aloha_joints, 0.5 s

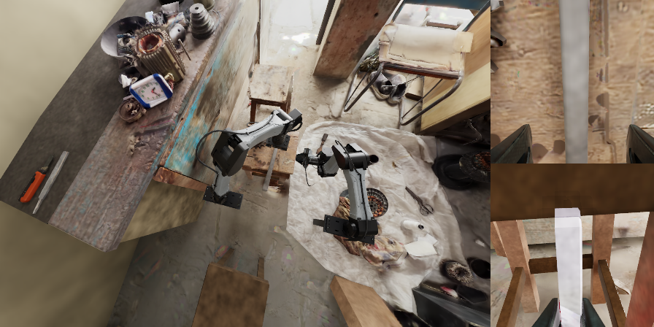R joints 18 167 67 80 -69 -18, 349 -34 -124, 3 99 -13, 100 -4 -3, 14. L joints -36 116 92 -67 0 -33, 310 86 70, 0 1 -100, -6 -100 -1, 56. Camera -15 85 804, 26 18 -95, 24 -96 -12
[-0.626, 2.027, 1.612, -1.163, -0.007, -0.568, 0.57, 0.309, 2.918, 1.164, 1.392, -1.206, -0.317, 0.14]

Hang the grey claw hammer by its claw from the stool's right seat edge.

[-0.626, 2.027, 1.615, -1.163, -0.008, -0.568, 0.56, 0.312, 2.971, 1.229, 1.387, -1.206, -0.315, 0.00]
